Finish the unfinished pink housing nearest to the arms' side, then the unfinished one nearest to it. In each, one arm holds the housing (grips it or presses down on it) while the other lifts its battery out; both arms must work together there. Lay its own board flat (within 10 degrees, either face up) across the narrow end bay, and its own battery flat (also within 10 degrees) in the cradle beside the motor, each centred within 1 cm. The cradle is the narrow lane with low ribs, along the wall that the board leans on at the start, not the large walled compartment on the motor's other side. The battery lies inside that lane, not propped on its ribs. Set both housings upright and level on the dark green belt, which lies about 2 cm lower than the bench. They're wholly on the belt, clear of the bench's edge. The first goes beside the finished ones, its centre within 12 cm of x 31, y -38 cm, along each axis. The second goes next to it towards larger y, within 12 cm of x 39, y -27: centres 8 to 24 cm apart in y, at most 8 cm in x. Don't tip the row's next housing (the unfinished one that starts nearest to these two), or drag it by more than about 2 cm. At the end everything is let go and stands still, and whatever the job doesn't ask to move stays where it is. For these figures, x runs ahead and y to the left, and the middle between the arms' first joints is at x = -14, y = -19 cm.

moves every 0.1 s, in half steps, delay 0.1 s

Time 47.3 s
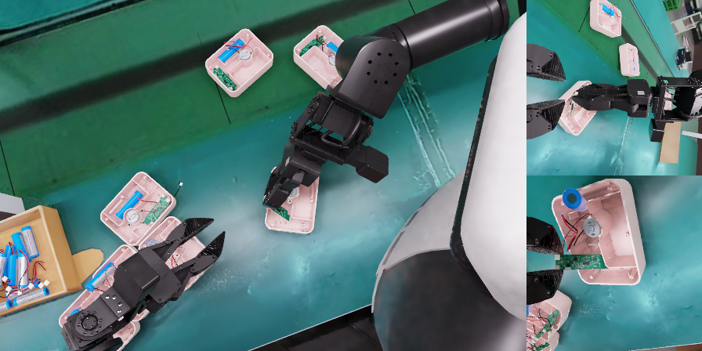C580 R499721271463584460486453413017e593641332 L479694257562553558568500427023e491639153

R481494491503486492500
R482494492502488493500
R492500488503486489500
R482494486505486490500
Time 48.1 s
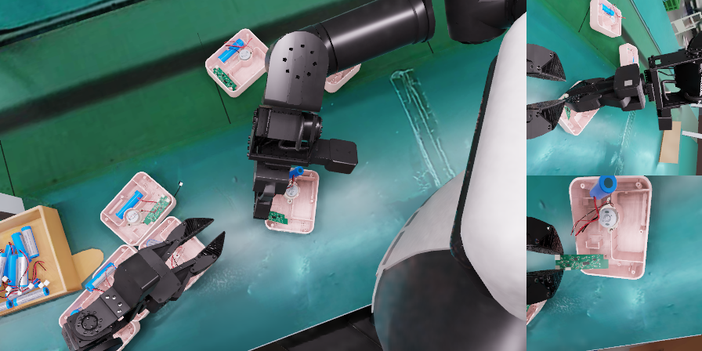C580 R495721266487591460498459409017e568639328 L479694257562553558568500427023e491639153

R492496497
R496496498
R497496497
R497496497
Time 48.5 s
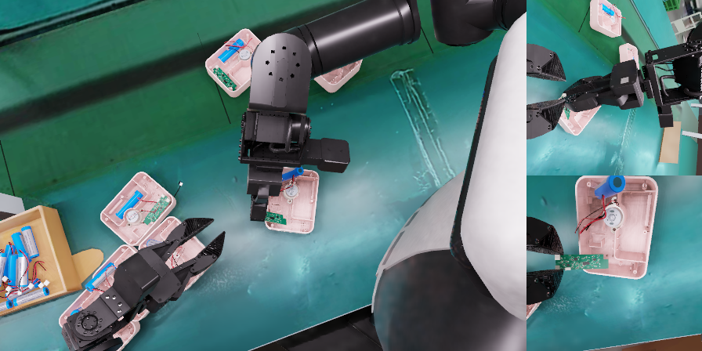C580 R495720265489591460499459409017e564638327 L479694257562553558568500427023e491639153

R499496499
R499496499
R499496499
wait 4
R503504494499498493500
R509508489498496486500
R520514492501498489500
R530516497
R534518496
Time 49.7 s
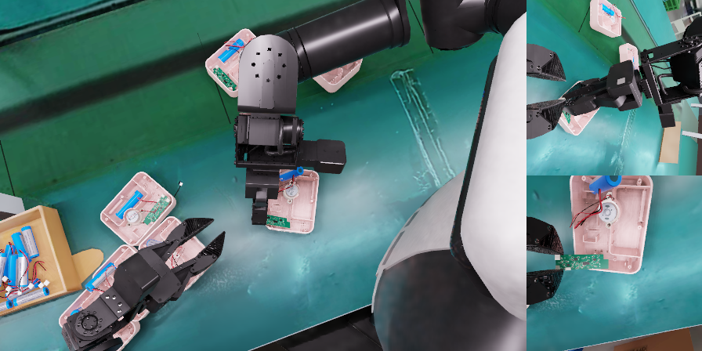C580 R498722264495591459498459409017e562638326 L479694257562553558568500427023e491639153

R533516495
R527518497
R523522498
R519518497
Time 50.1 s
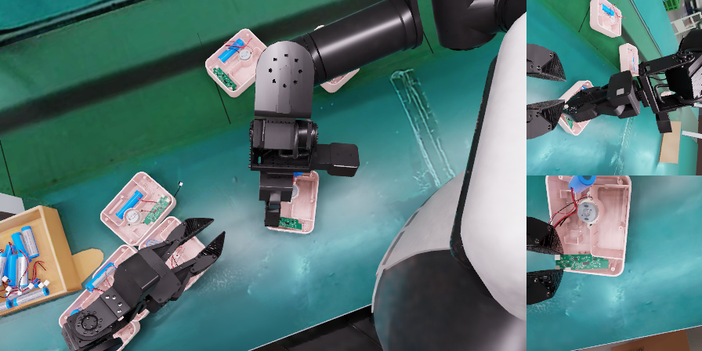C580 R502724263495591459498459409017e566639326 L479694257562553558568500427023e491639153

R517512498
R510506499500500500514
R506502500500500500508
R503502500500500500505
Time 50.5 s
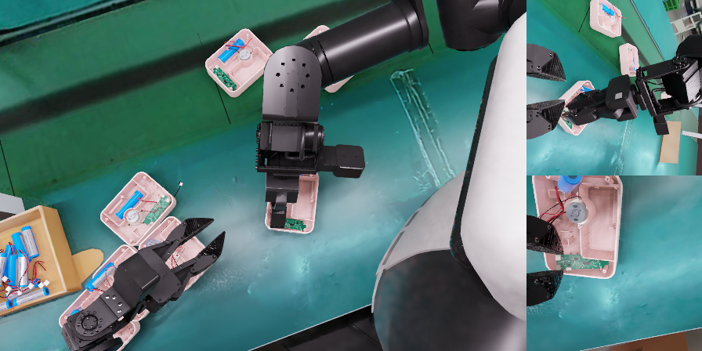C580 R505726263495591459498459409025e568640327 L479694257562553558568500427023e491639153

R503502500
R503482506500500500507
R502462509500500500507
R498432510501500501506
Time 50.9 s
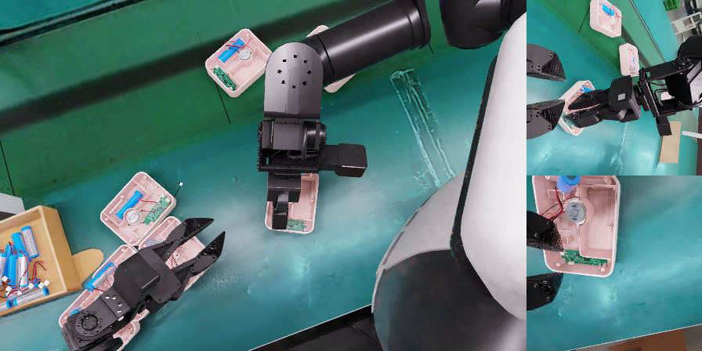C580 R506722263496591458498458409030e569639328 L479694257562553558568500427023e491639153

R497414508
R496446504
R496484504
R500500503
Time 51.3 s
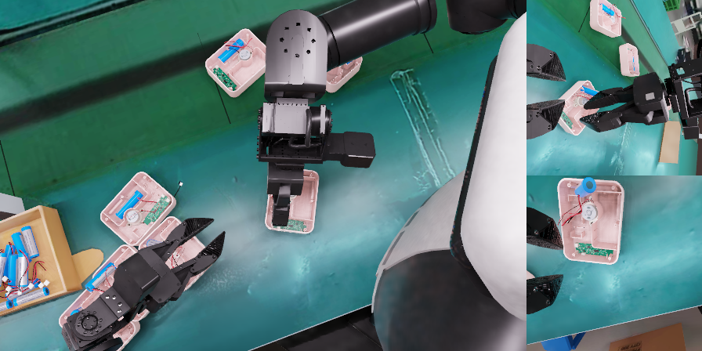C580 R505711264495591459498459409032e569637331 L479694257562553558568500427023e491639153

hold
hold
R498492518500504497500
R498482537502506496500
R494476559506508495500
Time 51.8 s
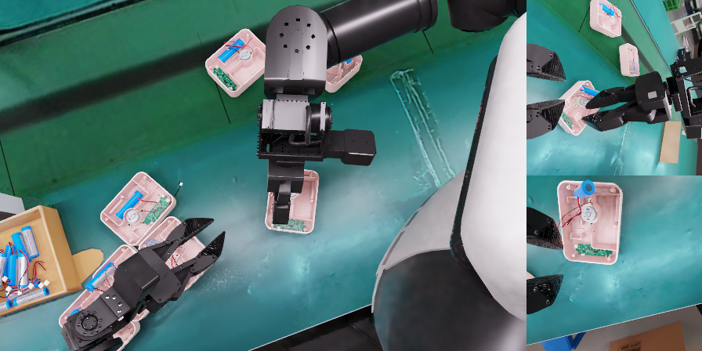C580 R505710267496591459495459409032e570635333 L479694257562553558568500427023e491639153

R493470566506508495500
R492474556504506496500
R494474556504508496500
R494470562506508495500
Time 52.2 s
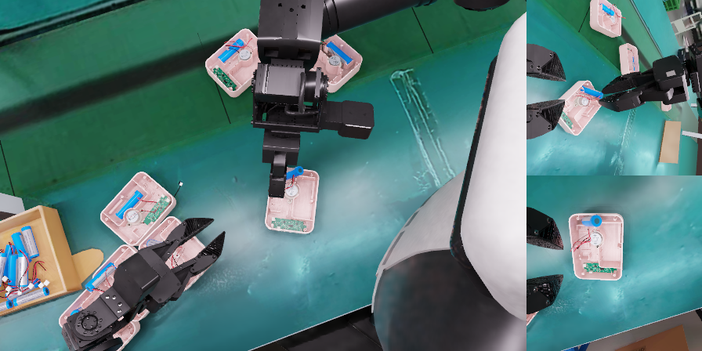C580 R505704277497592462490462408032e570631337 L479694257562553558568500427023e491639153

R496474561506508495500
R493478561506510492500
R495480566508514488500
R493484552509512492500
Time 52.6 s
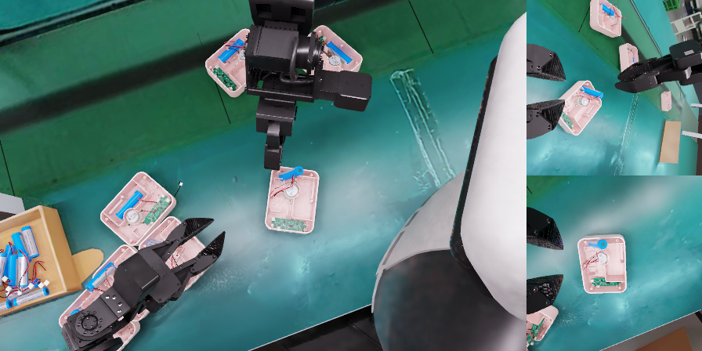C580 R504698291501594466480467408032e569626341 L479694257562553558568500427023e491639153

R492514515509516489500
R494538487511520485500
R499532482506510489500
R502524479502504493500
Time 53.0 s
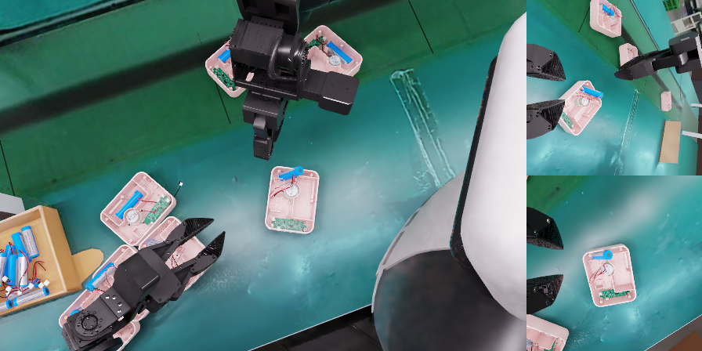C580 R502702292504596472468475409032e567625341 L479694257562553558568500427023e491639153

R499524482503506494500
R501524477503506494500
R501520483502504496500
R501516486503502497500
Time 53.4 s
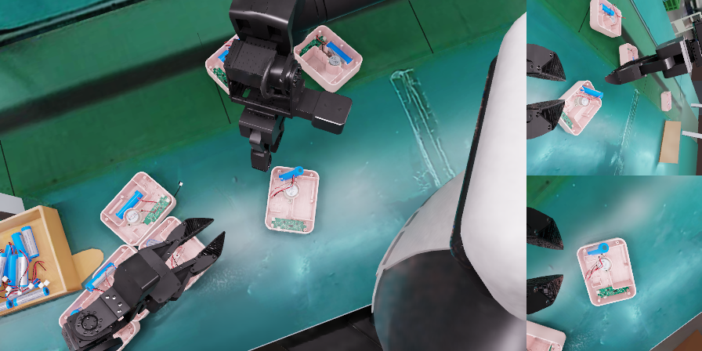C580 R501706289506596473463477410032e566627338 L479694257562553558568500427023e491639153

R501516489503504497500
R502514487
R501512489500502497500
R501512489502502496500
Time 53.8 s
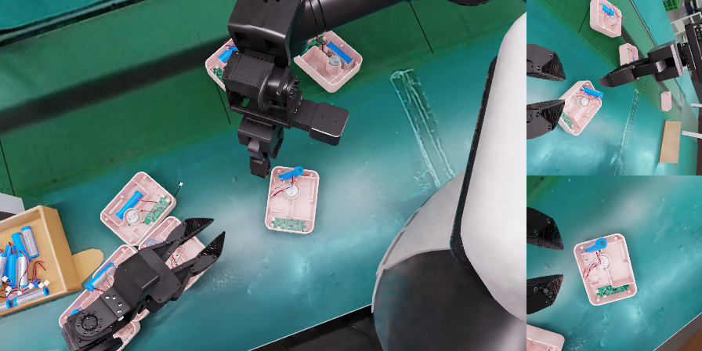C580 R501708287507596474461479410032e565629337 L479694257562553558568500427023e491639153

R500510492
R500506494
hold
hold
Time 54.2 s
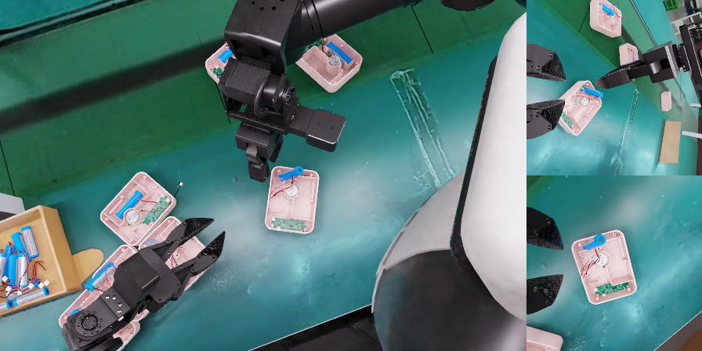C580 R501710285508596475460480410032e564629336 L479694257562553558568500427023e490639154

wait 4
L508502506501502499500e498502504
L533506519503510497500e491506517
L563512534503520494500e483510532
L588514544502528493500e475514547
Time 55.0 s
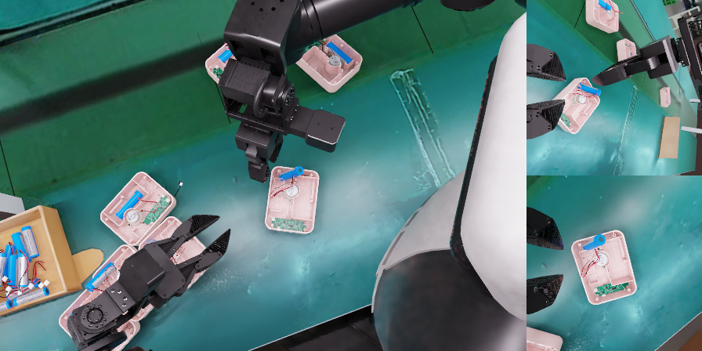C580 R501710285508596475460480410032e564629336 L485696260567551554563500422023e488640157

L604518543500534492500e470512557
L609520534499538493500e467510562
L602522521499538496500e469506561
L587522510497534497500e470502554
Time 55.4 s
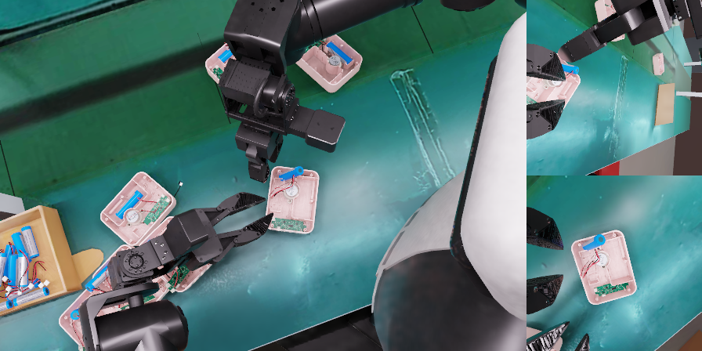C580 R501710285508596475460480410032e564629336 L503699266579548538545497411023e483642165

L565520500496528498500e477498543
L538512498497518500500e484498528
L517504501500508500500e494500511
L506500503
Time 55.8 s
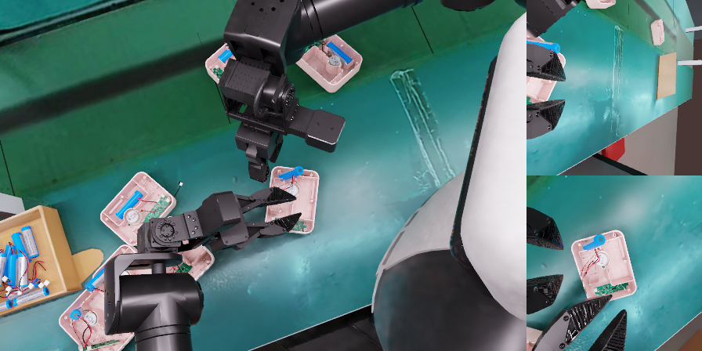C580 R501710285508596475460480410032e564629336 L514702267584549524529495405023e479642173

hold
hold
hold
hold
L501500501501502501500e496498504
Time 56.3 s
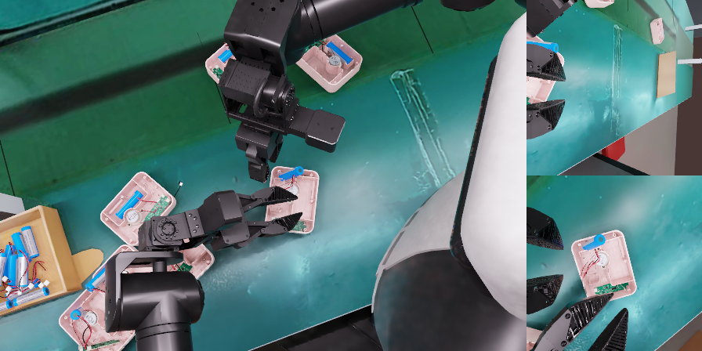C580 R501710285508596475460480410032e564629336 L514702267584548523529495404023e479641174

L501500501503510506500e484490515
L497500500505520512500e466480531
L487502495506530516500e451468541
L477508486505534520500e444458548
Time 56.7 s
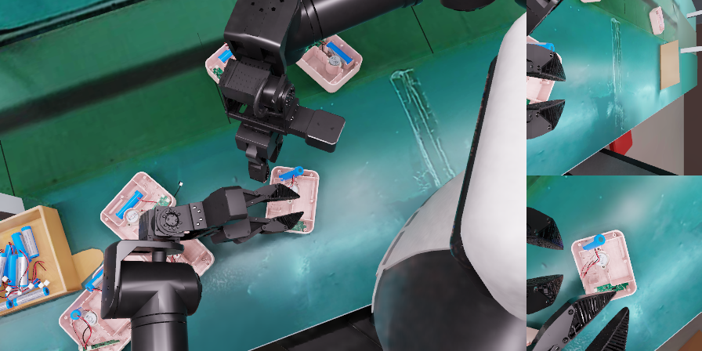C580 R501710285508596475460480410032e564629336 L515702267584553514516501401023e473637179

L463514477500534524500e444448548
L452514471497532524500e445444544
L444512467498528521500e454446536
L446510470498522518500e466454525
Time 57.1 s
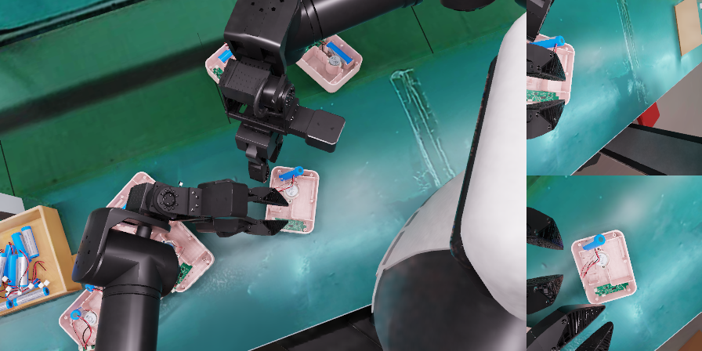C580 R501710285508596475460480410032e564629336 L506704262575565496493502400023e464629187

L463506480498512513500e478470514
L482502489497504506500e491486505
L495502494
hold
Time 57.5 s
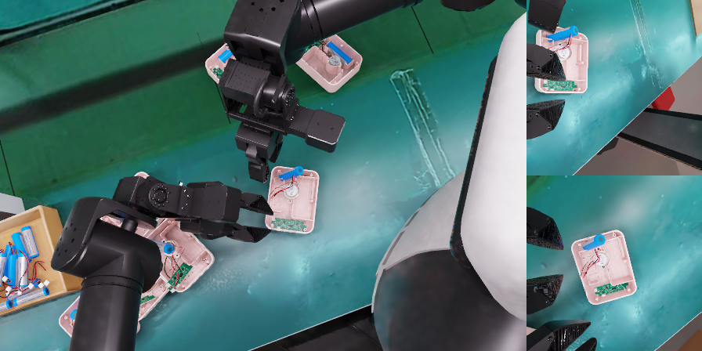C580 R501710285508596475460480410032e564629336 L502705260572569491487500401023e460624190

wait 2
L509522498
L519544494
L533560489
L537564491
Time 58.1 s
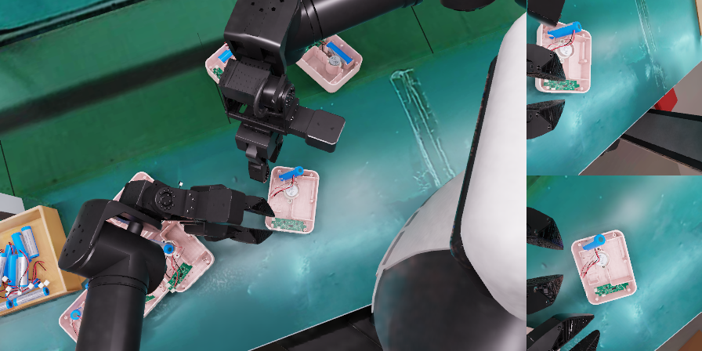C580 R501710285508596475460480410032e564629336 L503711259571570491488500401023e462626191

L533556492
L527546494
L521538497
L519532497
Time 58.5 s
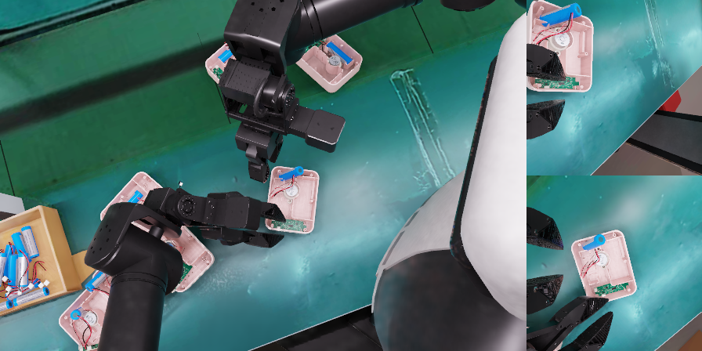C580 R501710285508596475460480410032e564629336 L509721258571570491488500401023e465631193

L516526497
L513522496
L511518498
L511516498
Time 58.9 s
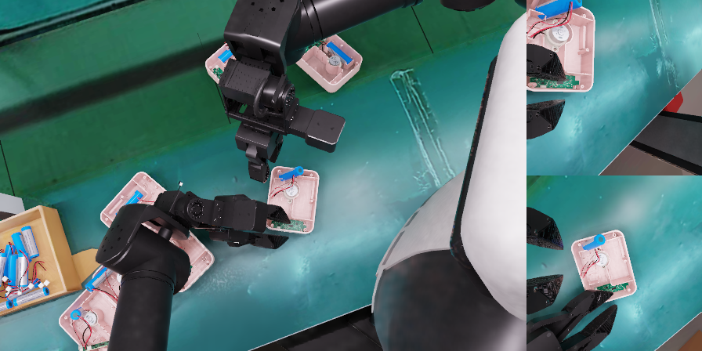C580 R501710285508596475460480410032e564629336 L511726257571569491488500401023e467634195

L511514501
L510514499
L510512499
L509512498
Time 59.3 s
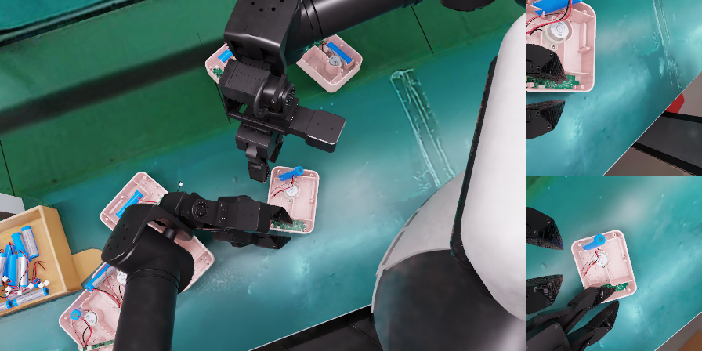C580 R501710285508596475460480410032e564629335 L512729257571569491488500401023e469635196

L507506499501502499477
L504502499500502500477
L503500500500500500485
L503500500
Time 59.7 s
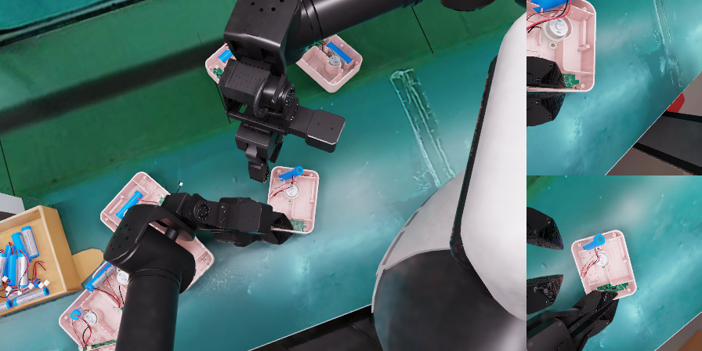C580 R501710285508596475460480410032e564630336 L513730257571569491487500401003e469635197

hold
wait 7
R518498508494510503500
R535498514487518504500
R551498527481524506500
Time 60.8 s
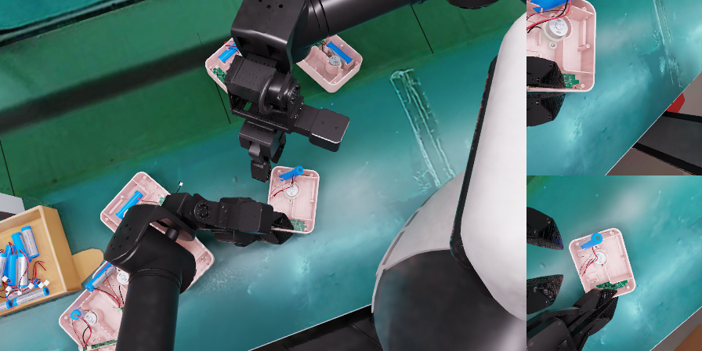C580 R503710286506596472456477413032e569630337 L513730257571569491487500401003e469635197

R555494525477526507500
R558508526478526506500
R553524517480526505500
R533544497489514502500
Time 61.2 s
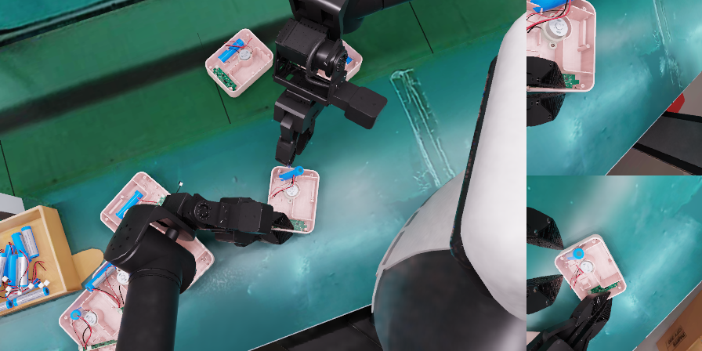C580 R514711290495590456443461427032e587630343 L513730257571569491487500401003e469635197

R511556482
R497546473
R500538479
R499524487
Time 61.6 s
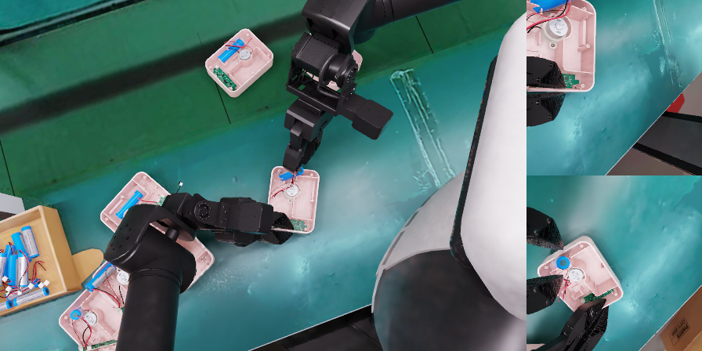C580 R516721287492588454441459431032e591633340 L513730257572569491487500401003e469635197

R502514493
R500506497500500500478
R500502500500500500478
R500500500500500500484
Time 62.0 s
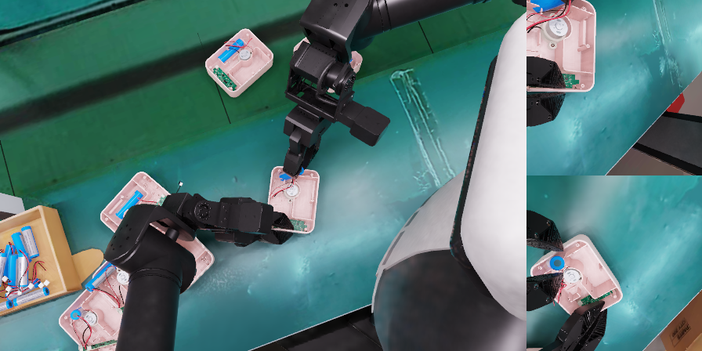C580 R516723286492588454441459431017e590634339 L513730257572569491487500401003e469635197

R501502501500500500494
R501502501500500500493
R501502501501500499493
R507478502501500499504
R510456502
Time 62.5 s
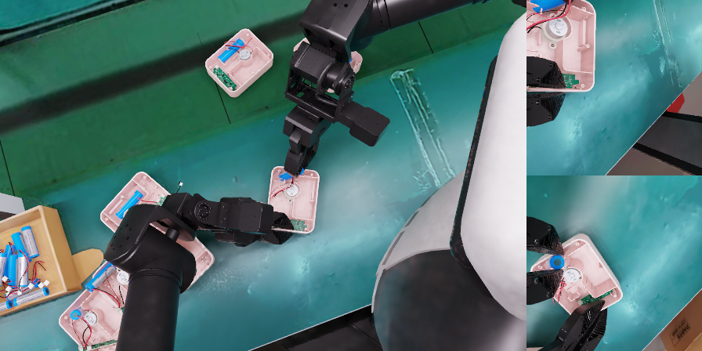C580 R516722286493589454440459431017e590633340 L513730257572569491487500401003e469635197

R510442502500496503500
R506436500500492506500
R497460500501480513500
R490484498503468519500
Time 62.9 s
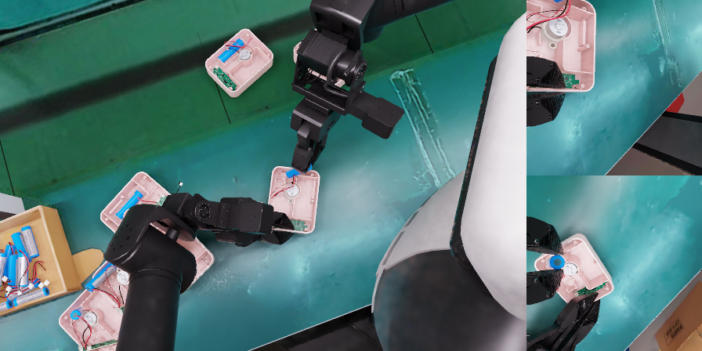C580 R519713286493589454445458428017e593630342 L513730257572569491487500401003e469635197

R487498498503466519500
R487498495503466519500
R487500498503468519500
R487498495502466517500
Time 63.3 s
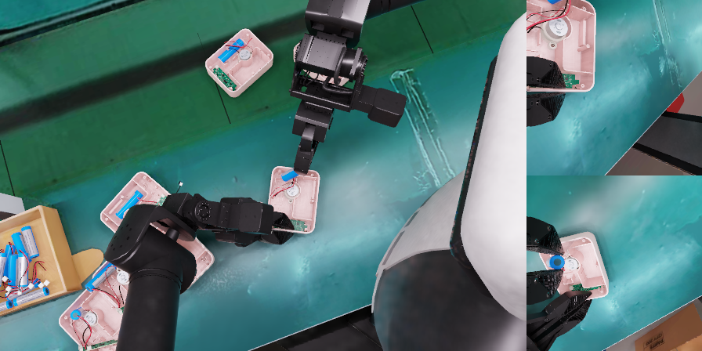C580 R517712285493589455471455416017e588630343 L513730257572569491487500401003e469635197

R487496498502466517500
R485494498503466519500
R485496498503468519500
R483494494502466520500
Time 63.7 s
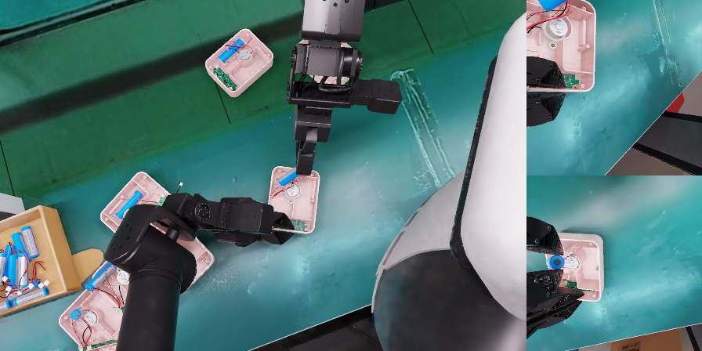C580 R516713285493589455498455411017e583629342 L513730257572569491487500401003e469635197

R486494494502466520500
R486494494503466519500e480476513
R489496494503464519500e479468519
R493498498505464517500
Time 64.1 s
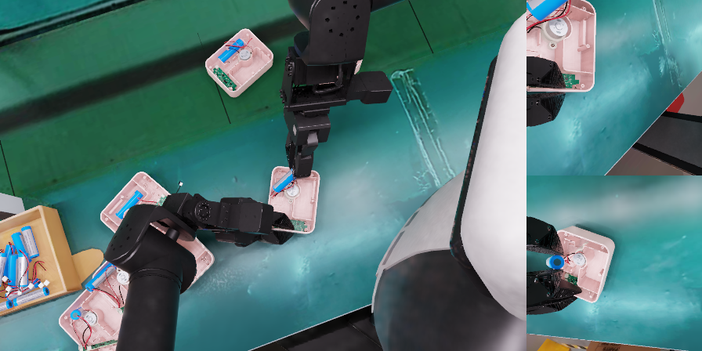C580 R513713283492589454527458413017e580627343 L513730257572569491487500401003e469635197

R494498497505466517500
R493498493503464519500
R495498494502464517500
R496500496503466516500
